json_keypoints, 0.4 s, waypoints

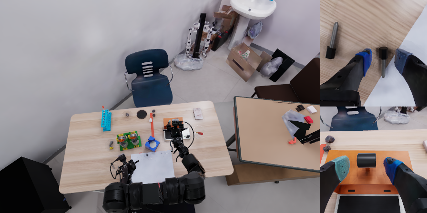R 461 -164 141, 92 -3 -39, -4 -100 0, 46. L 214 190 13, 30 15 -94, 43 -90 0, 30. Camera -42 -37 1251, 50 -3 -87, -11 -99 -2
{"right": {"points": [350.9, -159.7, 187.5, 462.7, -130.9, 141.2, 460.2, -196.7, 141.0]}, "left": {"points": [177.4, 172.9, 125.9, 224.3, 168.1, 12.7, 202.7, 212.7, 12.8]}}

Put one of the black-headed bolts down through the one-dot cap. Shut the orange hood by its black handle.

{"right": {"points": [351.4, -159.7, 188.1, 462.7, -145.8, 141.9, 461.3, -181.7, 141.7]}, "left": {"points": [177.4, 172.9, 125.9, 217.9, 181.4, 12.7, 209.2, 199.4, 12.8]}}
